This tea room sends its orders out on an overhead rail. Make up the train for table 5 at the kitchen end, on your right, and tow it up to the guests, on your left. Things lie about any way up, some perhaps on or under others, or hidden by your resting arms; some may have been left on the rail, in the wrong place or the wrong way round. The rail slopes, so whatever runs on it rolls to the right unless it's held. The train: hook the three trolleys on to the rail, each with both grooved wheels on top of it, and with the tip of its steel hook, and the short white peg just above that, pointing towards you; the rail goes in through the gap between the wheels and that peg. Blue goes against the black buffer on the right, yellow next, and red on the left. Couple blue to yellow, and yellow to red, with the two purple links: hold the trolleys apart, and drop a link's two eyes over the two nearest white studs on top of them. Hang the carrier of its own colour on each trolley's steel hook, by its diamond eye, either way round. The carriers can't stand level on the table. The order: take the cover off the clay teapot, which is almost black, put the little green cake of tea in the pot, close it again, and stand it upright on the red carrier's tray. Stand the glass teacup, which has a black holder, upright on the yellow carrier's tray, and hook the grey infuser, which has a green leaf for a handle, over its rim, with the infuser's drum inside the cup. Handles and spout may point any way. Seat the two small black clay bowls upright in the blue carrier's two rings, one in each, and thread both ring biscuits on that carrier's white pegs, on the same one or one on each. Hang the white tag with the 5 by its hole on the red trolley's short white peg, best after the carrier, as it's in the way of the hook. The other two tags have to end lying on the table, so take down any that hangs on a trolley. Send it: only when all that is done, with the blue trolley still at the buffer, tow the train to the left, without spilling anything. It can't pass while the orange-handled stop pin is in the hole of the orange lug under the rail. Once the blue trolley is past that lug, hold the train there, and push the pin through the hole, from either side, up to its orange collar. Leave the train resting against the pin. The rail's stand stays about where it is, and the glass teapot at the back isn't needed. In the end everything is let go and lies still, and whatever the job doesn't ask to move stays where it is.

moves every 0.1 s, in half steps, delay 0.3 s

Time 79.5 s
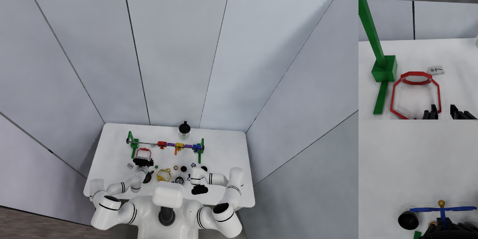C557 R539839350511593536402515490007e580748312 L455842381510568573599500486024e403761304

R507490521538506505494e507546428
R513490524536506505494e511546419
R523494523535506507494
R525494525537506509494
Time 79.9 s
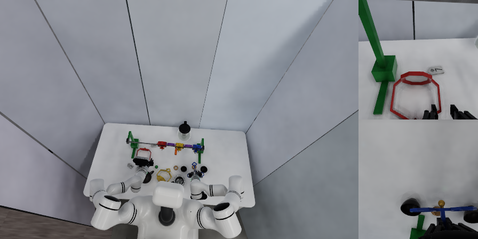C557 R539836355510577563401514499007e581756301 L455842381510568573599500486024e403761304

R529492528537504507494
R528490530535502507494e498524425
R515494536531502506494e485528431
R507502535527504508494
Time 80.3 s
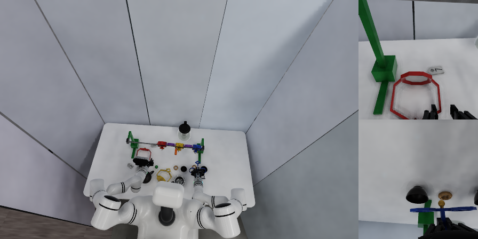C557 R544834360510560579401508506007e583762289 L455842381510568573599500486024e403761304

R481504538520500505494
R471506535512498502494e457522492
R466504532508498503494e459520489
R478506515
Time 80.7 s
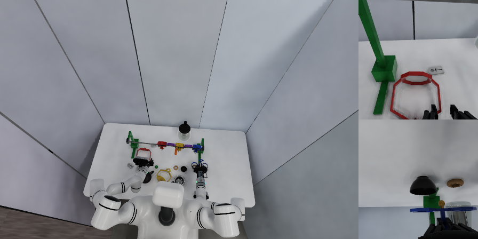C557 R548834368510542590400502510007e580766280 L455842381510568573599500486024e403761304

R480504512
R482504512
R480502512
R483502510e480508495
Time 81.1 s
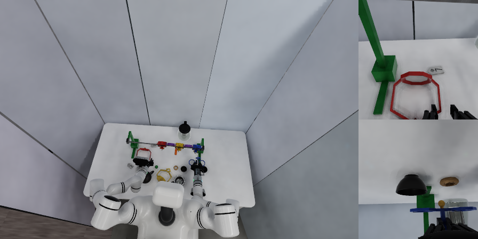C557 R543835373509538592400501509007e573770279 L455842381510568573599500486024e403761304

R485502508e483506494
R487504504
R487504506
R489502509
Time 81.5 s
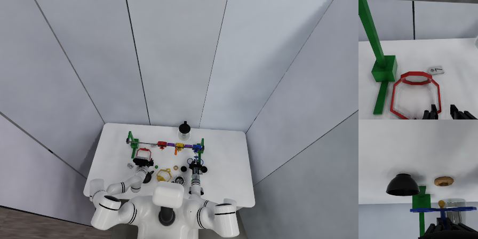C557 R540835375509538592400501509007e570771279 L455842381510568573599500486024e403761304

R489500507
R493498505
R497498504
R497498504
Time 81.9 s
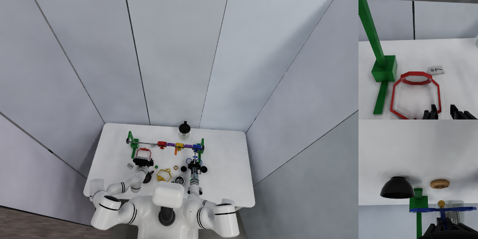C557 R538836376509538592400501509007e568771280 L455842381510568573599500486024e403761304

hold
hold
hold
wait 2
R501500506
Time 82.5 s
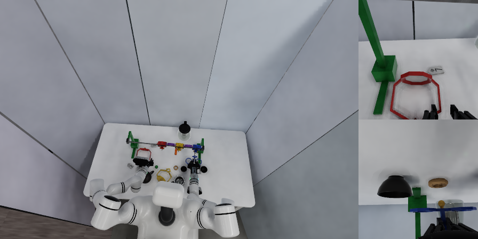C557 R538836376508538592400501509007e567771280 L455842381510568573599500486024e403761304

R502500514
R501500520
R501500524
R501500524498498500494
R501500522
R503500521 L501510510
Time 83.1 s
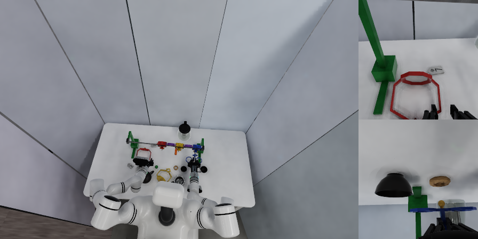C557 R538836379509538592400501509007e567771282 L455842381510568573599500486024e403761304

R504502519 L503520521
R500502512 L504512515
R497504506 L506510513
R497506504 L504512515
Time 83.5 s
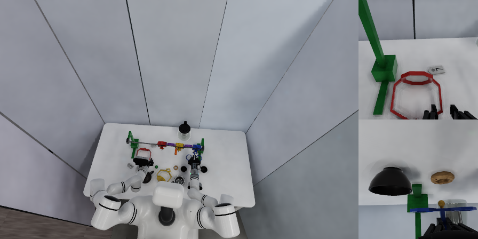C557 R539837384508539592400501509007e566770285 L455844383509568573599501487024e404761304

R497504504 L506512517
R497502504e498496514 L506510513
R498502502e500496514 L505508511
L503504506
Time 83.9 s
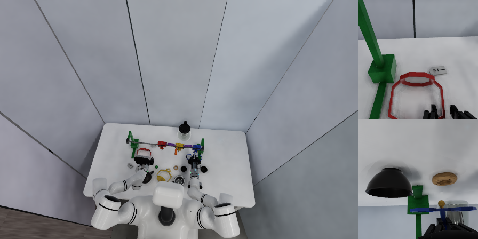C557 R539838385508539592400501509007e565770286 L455847385510568573599501487024e406762306

R504502501 L503502506
R502506500 L503506508
R500508500 L503508508
R494506501 L503506506
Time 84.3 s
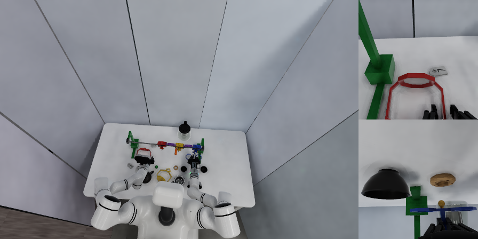C557 R539838385508539592400500508007e565770288 L456848387510568573599500486024e408762307

R496502501 L503500504498502500476
L504498503498500500476
L502498502500500500487
hold
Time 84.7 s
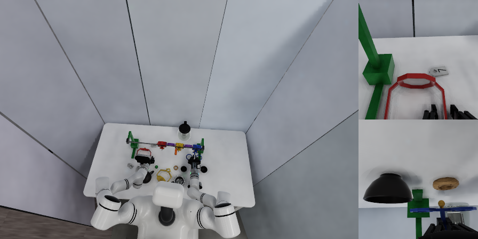C557 R539840385508539592400501509007e564770288 L456850388510569572599500486013e409763307

hold
hold
hold
hold
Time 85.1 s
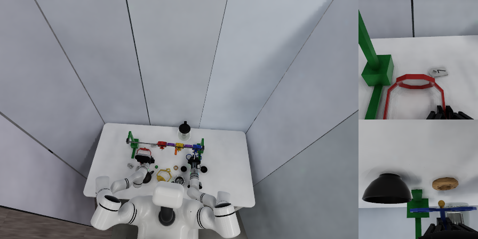C557 R539840385508539592400501509007e564770288 L456849388510569572599500486004e409762308

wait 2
R500500500500500500514 L500490500
R500500500500500500509 L500478500
R499496490500500500506 L498468498503506506496
R499492480 L495466495505510511496
R504492468499502504500 L495468489504514517496
R509490463497504508500 L496472487505518523496
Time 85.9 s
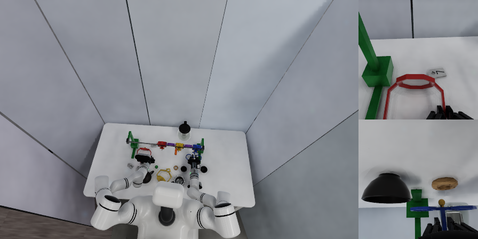C557 R538839385508539592400501508015e564770288 L457847388510569572599501485004e408761308

R511492463496506514500 L498476486507522525496
R517496464495508520500 L496480485508524527496
R520500470492510527500 L494480483508526527496e487498490
R521502477490512533500 L496480483506526527496e486500486
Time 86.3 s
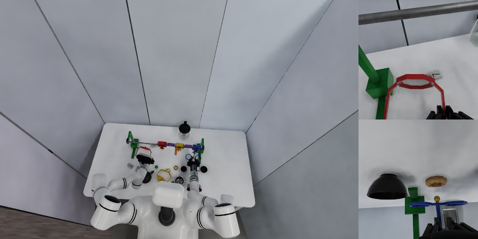C557 R537836379506540591401494509015e569770284 L456841384510568573594517472004e404758310

R523502481489512535500 L492484481506522527496
R521504481489512535500e534490468 L494482481508522529496
R523504481487514535500e531490468 L496482481508524529496
R519504478487514535500 L498480484506524529496e490504483
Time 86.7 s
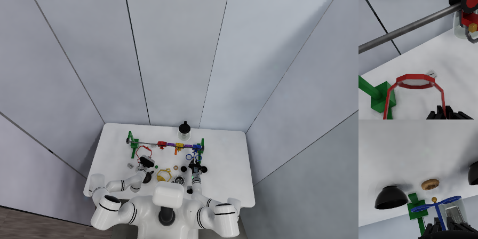C557 R539836374502546589405472516015e576768279 L456837381510566575582537456004e402757309

R521504479487514535500 L496480483506524529496e487508474
R521504479487516535500 L497484479507520525496
R521502481488516533500 L497484479506522527496
R517502480486516532500 L496480483508524529496
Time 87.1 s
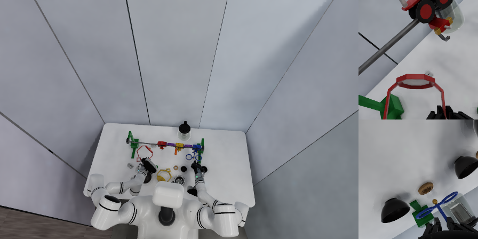C557 R542836370497553585417451528015e583766274 L456833377510564576562556445004e401756309

R519502480486518532500 L496478485508524529496e489508474
R519502480486518532500 L496480485508522529496e487514462
R519502480486518530500 L495486479505520527496
R519502480484518530500 L497484479506522529496
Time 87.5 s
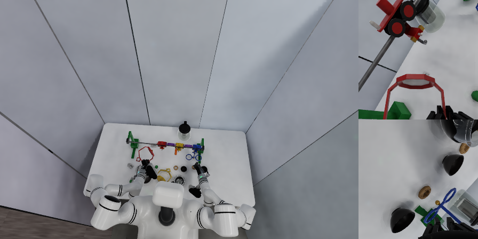C557 R544836367493559581433437540015e588763271 L455831373510562578541568440004e400756308

R517502480484518532500 L494480483508522529496e491506477
R518500482484520530500 L494480485506522529496e488510466
R518500482484520528500 L492484481505520527496
R517500482484520530500 L490482485506520529496
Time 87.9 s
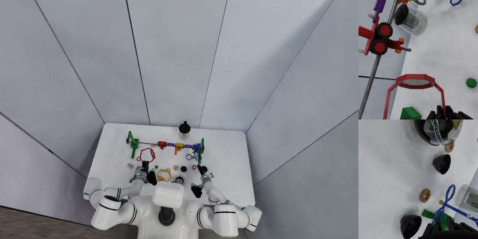C557 R547836363488565575455429554015e593759269 L455827369509561579515578439004e398757304

R517498482484520528500 L487482488508520531496e489502478
R517498482482522528500 L487480490508522529496e486502468
R516498484482522528500 L487488490505520527496
R516496486482522526500 L488490496506520529496
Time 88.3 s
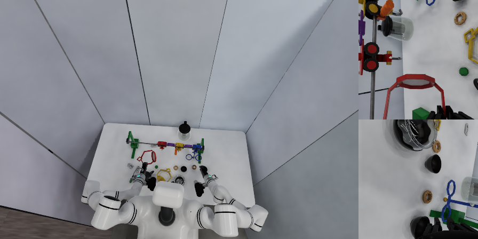C557 R549836360483570569479429567015e598754269 L453824366509559580487580442004e396757301

R516498484482522526500 L497492506508520531496e500506486
R514498486482522526500 L502496512508520531496e503512480
R516498484481522524500 L508504515504520529496
R516496484481522524500 L513506520506520531496
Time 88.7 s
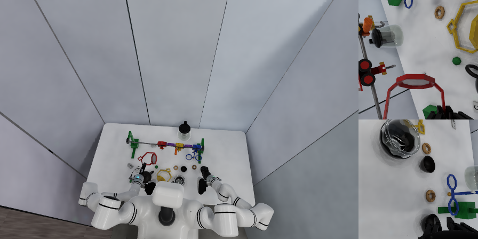C557 R552836356479575562505437578015e602748270 L451822365509557581460577450004e394757299

R514498484481524524500 L517506522508520531496e518516498
R516498484479524521500 L519508521506520531496e518520486
R513508492482520518500 L518510518504518529496
R510512499486518516500 L517510520506520529496
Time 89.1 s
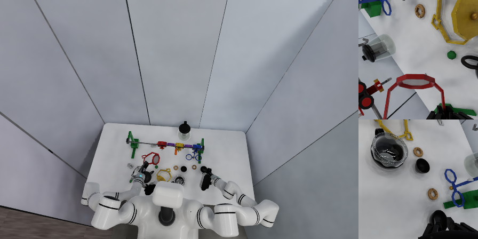C557 R554835352474579555532454583015e607741273 L454822369508555583433565464004e397759299

R501520504490514511500 L519506523506520531496e518512502
R498522512493508507500 L519506521506520531496e519516492
R493516507496504503500e495502522 L522510513506518527496
R497502506 L519510513506518531496
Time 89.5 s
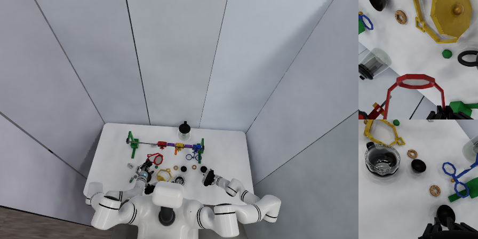C557 R556837351471582550546466582015e608738277 L456824372508554584417550475004e401761300

L522506513506520533496
L522506513506520531496e521516493
L522506513506518531496e522518483
L519510509506516529496
